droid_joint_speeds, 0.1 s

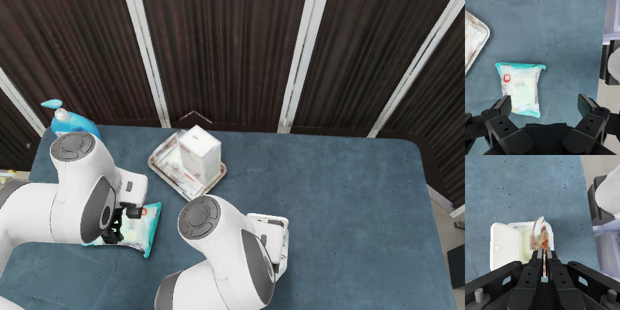R joints -1 -50 41 -148 10 101 77, 255 -71 338, 9 -34 -94, -99 11 -13, 3. L joints 0 -40 1 -154 1 112 45, 325 258 312, -3 0 -100, -100 -1 3, 85. Camera 57 -13 1129, 49 2 -87, 6 -100 1

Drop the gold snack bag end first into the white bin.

[0.02, 0.00, -0.02, -0.01, 0.00, 0.01, -0.01, 1.00, 0.00, 0.00, 0.00, 0.00, 0.00, 0.00, 0.00, 0.00]
